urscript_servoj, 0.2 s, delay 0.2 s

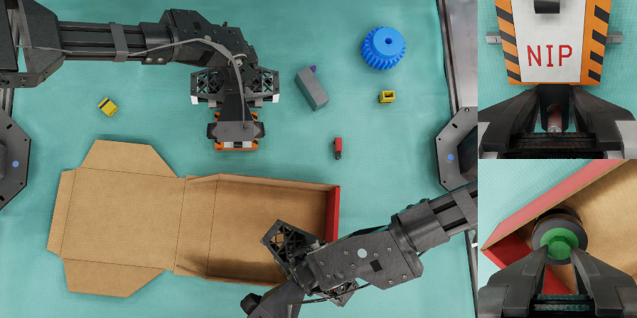R joints 26 19 15 0 57 -24, -173 -108 55, 1 -1 -100, 64 77 0, 21. L joints 15 34 -4 -6 59 108, 115 -1 19, -8 -3 -100, -1 100 -3, 28. Camera -160 13 786, 22 -2 -98, -1 -100 2
servoj([0.4491, 0.3256, 0.2631, 0.0052, 0.9889, -0.4258]) # right
rq_move(172) # right
servoj([0.2663, 0.6018, -0.0757, -0.0967, 1.0309, 1.8801]) # left
rq_move(147) # left

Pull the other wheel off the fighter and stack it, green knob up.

servoj([0.4491, 0.3259, 0.2644, 0.0052, 0.9861, -0.4257]) # right
rq_move(255) # right
servoj([0.2664, 0.6031, -0.0691, -0.0970, 1.0270, 1.8800]) # left
rq_move(255) # left
